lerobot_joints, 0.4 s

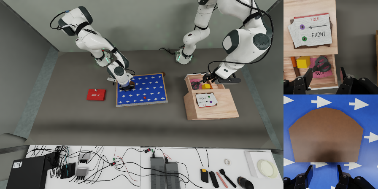R joints 27 19 12 -115 -6 133 -144, 464 -143 149, 0 0 -100, -14 99 0, 51. L joints 26 -12 -25 -114 -5 103 2, 503 504 397, 0 0 -100, 0 -100 0, 59. Camera 833 38 1054, -33 -4 -94, 0 100 -4
{"right_j1.pos": 27.0, "right_j2.pos": 18.6, "right_j3.pos": 12.2, "right_j4.pos": -114.9, "right_j5.pos": -5.9, "right_j6.pos": 132.6, "right_j7.pos": -144.4, "right_grip.pos": 58, "left_j1.pos": 25.9, "left_j2.pos": -12.1, "left_j3.pos": -25.4, "left_j4.pos": -114.4, "left_j5.pos": -5.3, "left_j6.pos": 103.3, "left_j7.pos": 2.0, "left_grip.pos": 66}

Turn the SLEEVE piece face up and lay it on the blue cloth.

{"right_j1.pos": 27.3, "right_j2.pos": 20.6, "right_j3.pos": 12.0, "right_j4.pos": -114.0, "right_j5.pos": -6.4, "right_j6.pos": 133.7, "right_j7.pos": -143.6, "right_grip.pos": 58, "left_j1.pos": 25.9, "left_j2.pos": -12.1, "left_j3.pos": -25.4, "left_j4.pos": -114.4, "left_j5.pos": -5.3, "left_j6.pos": 103.3, "left_j7.pos": 2.0, "left_grip.pos": 66}
